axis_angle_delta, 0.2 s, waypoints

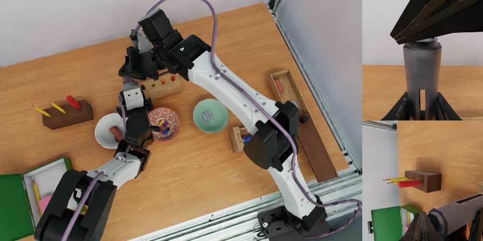R 512 58 187, 27 78 -57, 0 -59 -80, 0. L 506 51 121, 100 0 -2, 0 -100 1, 24. Camera 153 -3 759, 29 -9 -95, -29 -96 0

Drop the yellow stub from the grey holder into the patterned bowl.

right position: 0.1 0.1 2.6; rotation: 0.62 -0.78 -0.04 2.7
left position: -0.2 0.0 -0.4; rotation: 0.26 0.97 0.01 1.3; gripper: 1.2
